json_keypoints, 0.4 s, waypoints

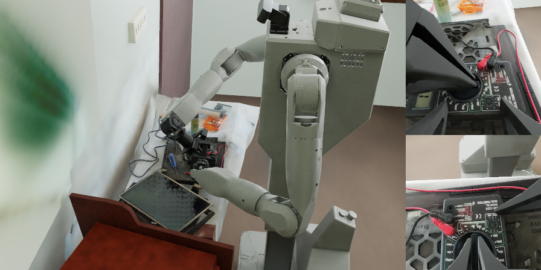R 373 -111 66, -68 -6 -73, 2 99 -11, 7. L 362 -77 63, 4 -91 -42, -100 0 -8, 52. Camera 147 1574 1339, 11 -82 -56, -99 -13 0
{"right": {"points": [454.1, -104.0, 153.3, 372.2, -125.0, 67.1, 372.8, -98.0, 64.2]}, "left": {"points": [357.4, 31.5, 113.8, 326.0, -77.3, 60.2, 397.9, -77.0, 66.0]}}

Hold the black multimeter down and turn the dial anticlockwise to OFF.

{"right": {"points": [454.0, -103.3, 151.8, 373.5, -135.2, 65.2, 374.3, -86.3, 60.4]}, "left": {"points": [357.8, 31.4, 114.0, 325.1, -76.2, 58.8, 397.1, -76.3, 63.5]}}
